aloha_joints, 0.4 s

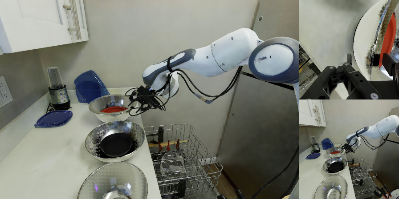R joints 18 23 13 -103 44 156 22, 404 -662 102, 57 -31 -76, 66 -38 65, 57. Camera 533 105 505, -26 -87 -41, -96 28 2
[0.310, 0.404, 0.220, -1.797, 0.766, 2.718, 0.391, 0.64]

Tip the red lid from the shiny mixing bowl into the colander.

[0.313, 0.418, 0.220, -1.778, 0.763, 2.719, 0.390, 0.64]
